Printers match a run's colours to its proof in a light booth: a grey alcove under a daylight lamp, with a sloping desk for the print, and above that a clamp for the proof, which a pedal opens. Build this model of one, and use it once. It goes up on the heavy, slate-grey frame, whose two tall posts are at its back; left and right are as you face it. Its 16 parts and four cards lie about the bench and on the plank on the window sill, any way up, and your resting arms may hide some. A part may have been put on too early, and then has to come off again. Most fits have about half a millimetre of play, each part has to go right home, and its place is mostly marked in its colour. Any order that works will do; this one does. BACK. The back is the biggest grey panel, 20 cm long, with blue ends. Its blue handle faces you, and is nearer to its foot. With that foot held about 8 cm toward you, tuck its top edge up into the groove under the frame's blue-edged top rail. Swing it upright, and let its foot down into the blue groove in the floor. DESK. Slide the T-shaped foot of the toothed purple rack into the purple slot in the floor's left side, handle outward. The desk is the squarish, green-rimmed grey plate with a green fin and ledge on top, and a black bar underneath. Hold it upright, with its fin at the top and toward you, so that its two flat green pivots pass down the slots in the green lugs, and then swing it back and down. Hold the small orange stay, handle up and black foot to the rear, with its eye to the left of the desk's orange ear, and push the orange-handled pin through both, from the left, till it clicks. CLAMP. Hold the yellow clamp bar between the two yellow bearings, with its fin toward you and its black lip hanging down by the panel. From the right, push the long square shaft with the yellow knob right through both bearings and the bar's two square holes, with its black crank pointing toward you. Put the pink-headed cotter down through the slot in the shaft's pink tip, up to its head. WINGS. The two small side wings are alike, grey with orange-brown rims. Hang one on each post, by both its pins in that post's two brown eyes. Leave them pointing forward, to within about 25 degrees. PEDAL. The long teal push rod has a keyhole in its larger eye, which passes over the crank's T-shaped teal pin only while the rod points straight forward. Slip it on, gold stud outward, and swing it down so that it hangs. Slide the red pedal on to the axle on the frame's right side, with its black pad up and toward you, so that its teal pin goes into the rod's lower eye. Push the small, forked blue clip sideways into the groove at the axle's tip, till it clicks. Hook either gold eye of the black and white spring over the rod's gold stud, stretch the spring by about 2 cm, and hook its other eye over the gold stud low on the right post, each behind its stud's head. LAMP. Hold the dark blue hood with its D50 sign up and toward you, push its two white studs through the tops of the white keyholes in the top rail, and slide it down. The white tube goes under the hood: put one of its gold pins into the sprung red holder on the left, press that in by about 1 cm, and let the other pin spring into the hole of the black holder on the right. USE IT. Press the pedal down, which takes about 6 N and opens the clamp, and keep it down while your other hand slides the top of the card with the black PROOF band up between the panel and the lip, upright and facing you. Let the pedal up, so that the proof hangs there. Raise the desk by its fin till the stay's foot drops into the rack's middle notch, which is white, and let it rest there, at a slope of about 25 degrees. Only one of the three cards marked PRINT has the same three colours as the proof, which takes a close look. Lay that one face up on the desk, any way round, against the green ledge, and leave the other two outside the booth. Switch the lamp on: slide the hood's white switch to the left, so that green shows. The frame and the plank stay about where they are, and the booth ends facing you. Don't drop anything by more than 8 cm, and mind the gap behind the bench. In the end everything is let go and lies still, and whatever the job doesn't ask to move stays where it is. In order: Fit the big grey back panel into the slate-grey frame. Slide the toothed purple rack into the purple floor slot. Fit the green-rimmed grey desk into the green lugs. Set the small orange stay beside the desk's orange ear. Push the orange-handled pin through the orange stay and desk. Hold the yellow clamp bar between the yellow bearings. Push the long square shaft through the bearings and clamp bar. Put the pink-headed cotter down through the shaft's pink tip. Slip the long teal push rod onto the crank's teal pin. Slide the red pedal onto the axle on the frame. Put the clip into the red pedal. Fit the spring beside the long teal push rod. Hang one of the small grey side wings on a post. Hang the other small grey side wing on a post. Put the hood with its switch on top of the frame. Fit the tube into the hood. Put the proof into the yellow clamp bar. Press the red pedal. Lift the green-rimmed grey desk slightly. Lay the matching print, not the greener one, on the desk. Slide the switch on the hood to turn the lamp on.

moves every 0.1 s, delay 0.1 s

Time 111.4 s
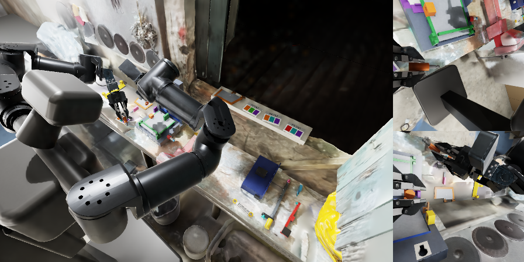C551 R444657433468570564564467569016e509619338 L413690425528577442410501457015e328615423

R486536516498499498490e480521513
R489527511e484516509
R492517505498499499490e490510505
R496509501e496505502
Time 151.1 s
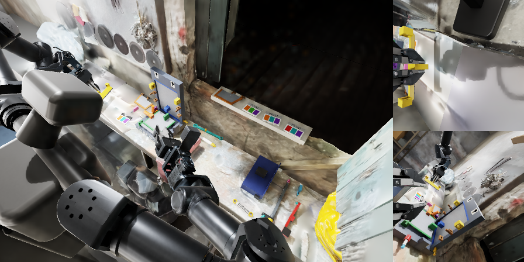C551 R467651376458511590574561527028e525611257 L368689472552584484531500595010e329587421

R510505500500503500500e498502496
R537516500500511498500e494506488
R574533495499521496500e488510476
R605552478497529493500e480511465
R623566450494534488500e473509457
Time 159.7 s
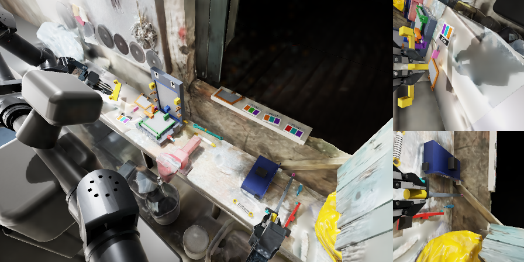C551 R567689309553537576582501443018e501606227 L390682466572570504489506599010e330577417

L512496476491482498491e500483490
L506497484494489499491e500489493
L502498492498496500491e500495497
L500499498
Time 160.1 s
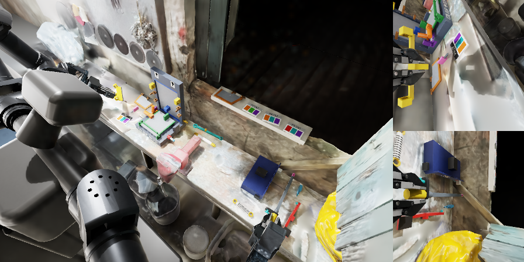C551 R567689309553537576582501443018e501606227 L394681459572568512468517593010e330572414

hold
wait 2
L504497499e502496499
L515488499500498501491e508488497
L531476494499496502491e517476493
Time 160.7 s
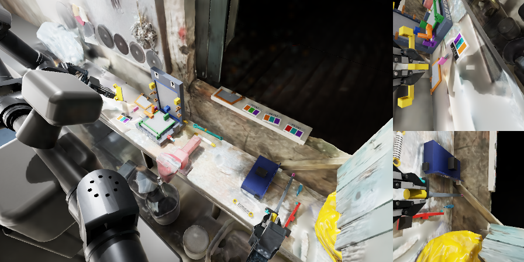C551 R567689309553537576582501443018e501606227 L395680459571569513466517593010e332569413

L544469483499497504491e526466489
L548470466498498508491e533460483
L543477446496499513491e538457477
L531487428494501517491e542458472
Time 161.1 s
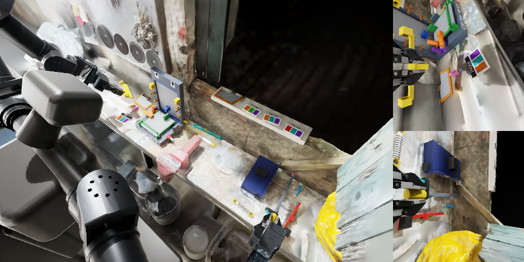C551 R567689309553537576582501443018e501606227 L410670450563576516458516589010e342557408

L511499416494503522491e544462468
L489508412495504526491e544467465
L470512417496504527491e541474465
L459512430497504526491e536481469
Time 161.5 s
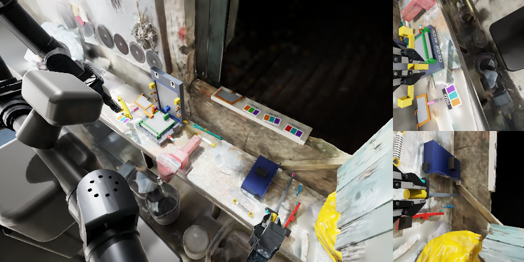C551 R567689309553537576582501443018e501606227 L411671418535593509454509588010e359542396

L460508448498504522491e527487475
L473504470499503513491e516493484
L490501488500502505491e507497493
L498500498
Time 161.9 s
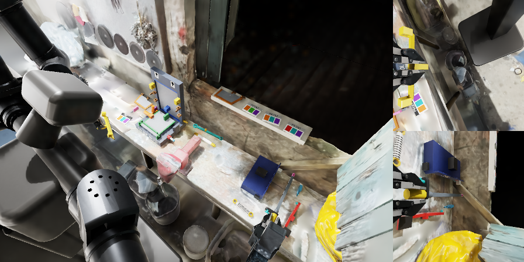C551 R567689309553537576582501443018e501606227 L398674400510599505456500590010e368537387

hold
hold
hold
L507500505502499499491e501501503
L524499516505498497491e502505512
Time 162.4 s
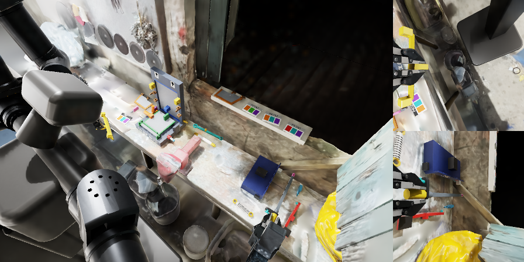C551 R567689309553537576582501443018e501606227 L398674400510599506456499590010e369538388

L547498527508497494491e504511524
L569494533510494491491e506516534
L582488531509490488491e506521538
L586481526507487487491e505524539
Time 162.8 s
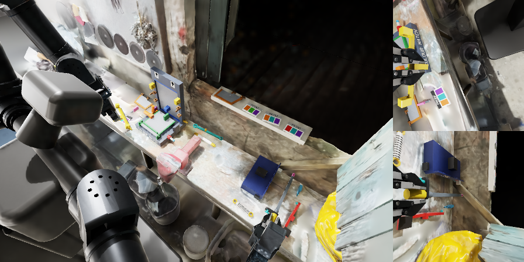C551 R567688309553537576582501443018e501606227 L418671412517596521448491585010e370542396

L579476520503484487491e503526537
L567474514500484488491e501525532
L549477510498486491491e500521524
L530486505497491494491e500514515
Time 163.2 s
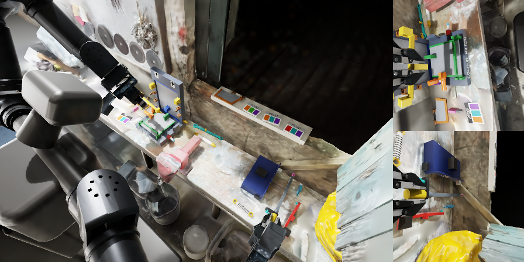C551 R567688309553537576582501443018e501606227 L446661421525592531429496570010e371550409

L513495501498497497491e500506507
L503500500
hold
hold
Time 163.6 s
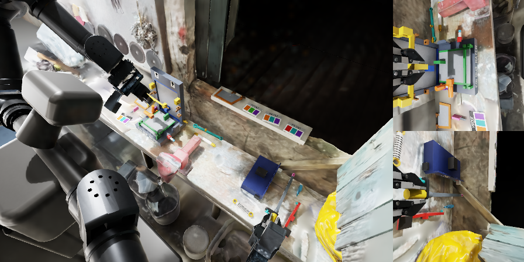C551 R567688309553537576582501443018e501606227 L451659422527591531425500567010e372553412

hold
L504502504e504502502
L512507513e512506505
L514509515e515507506
L507506508e509505504
L501503502
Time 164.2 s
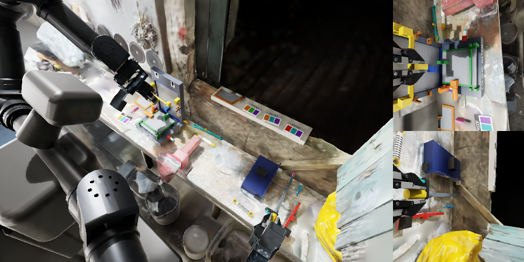C551 R567688309553537576582501443018e501606227 L455661426527591530425500566010e375555414

L500501500
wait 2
L501500501
L502500502499499500491
L502500502
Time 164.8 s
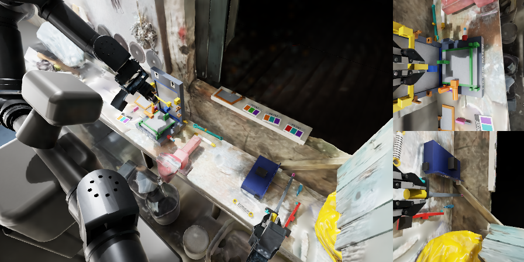C551 R567688309553537576582501443018e501606227 L455661426527591530425500566010e375556414

L503500502
L503500502
L502500502
L502500502
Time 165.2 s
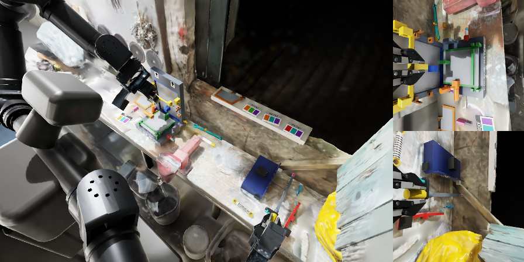C551 R567688309553537576582501443018e501606227 L456661427527592530425501566010e376556414

L502500502
L502500502
L502501502
L503501502
